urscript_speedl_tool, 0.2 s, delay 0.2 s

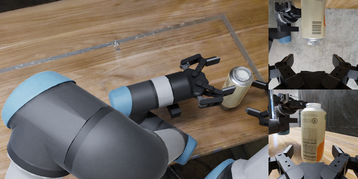R 341 822 450, -94 -2 35, 35 -2 94, 85. L 234 700 448, 95 0 30, -30 1 95, 85. Camera 916, 0 87 50, 100 0 0

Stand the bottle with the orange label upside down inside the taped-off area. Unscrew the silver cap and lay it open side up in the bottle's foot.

speedl(in_tool([0.000, 0.000, 0.000, 0.00, 0.00, 0.00]), a=5) # right
rq_move(0) # right
speedl(in_tool([0.002, -0.003, 0.008, 0.00, 0.00, 0.00]), a=5) # left
rq_move(0) # left
